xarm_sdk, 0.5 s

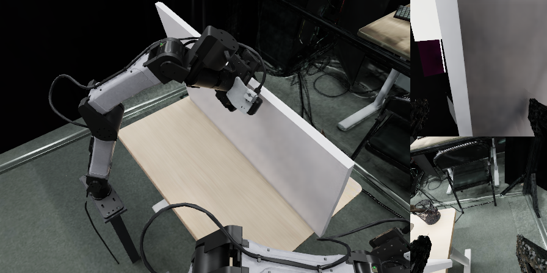R 445 -487 315, 90 8 -42, -2 -97 -23, 80. L 418 -16 467, 86 -18 -48, -47 11 -88, 94. Camera -49 -412 953, 40 52 -75, 79 -61 0
right.set_servo_cartesian([444.8, -487.1, 315.0, -151.6, -61.6, -26.8])
right.set_gripper_position(726)
left.set_servo_cartesian([417.6, -16.0, 466.9, -118.7, 0.6, -102.3])
left.set_gripper_position(850)

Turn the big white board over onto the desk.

right.set_servo_cartesian([445.3, -487.3, 313.8, -151.5, -61.5, -26.8])
right.set_gripper_position(728)
left.set_servo_cartesian([417.9, -16.6, 466.8, -118.8, 1.2, -102.4])
left.set_gripper_position(471)
